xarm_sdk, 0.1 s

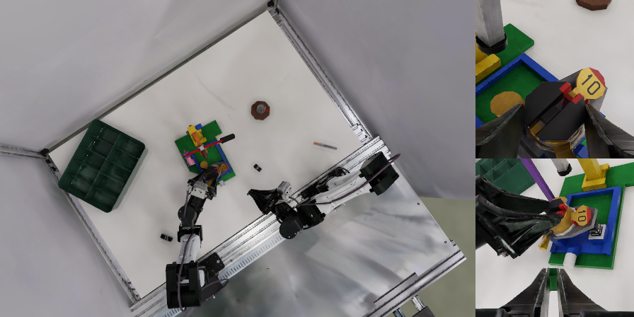R 154 -45 191, 96 27 -11, 18 -85 -49, 8. L 296 45 117, 54 -83 -13, -83 -55 12, 46. Camera 205 -15 1425, 6 -4 -100, -56 -83 0
right.set_servo_cartesian([153.9, -45.2, 191.2, -102.9, -59.5, -63.3])
right.set_gripper_position(81)
left.set_servo_cartesian([296.2, 45.0, 116.9, 137.9, -80.0, -14.5])
left.set_gripper_position(456)

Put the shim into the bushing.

right.set_servo_cartesian([154.0, -45.2, 191.0, -103.0, -59.5, -63.2])
right.set_gripper_position(0)
left.set_gripper_position(750)
